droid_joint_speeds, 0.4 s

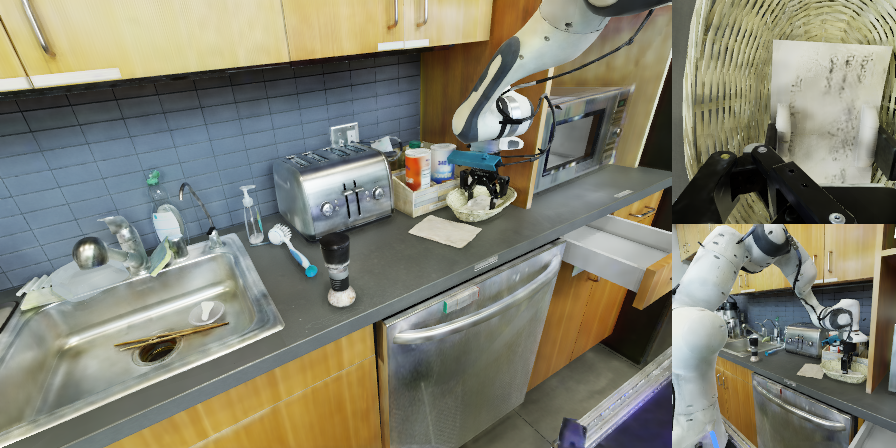R joints 2 32 -19 -109 14 139 55, 604 -173 24, 0 -1 -100, 99 17 0, 67. Camera -13 612 450, 81 -38 -44, -47 -88 -10

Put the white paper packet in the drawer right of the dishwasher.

[0.17, -0.65, -0.23, -0.64, -0.30, 0.05, 0.25, 0.69]
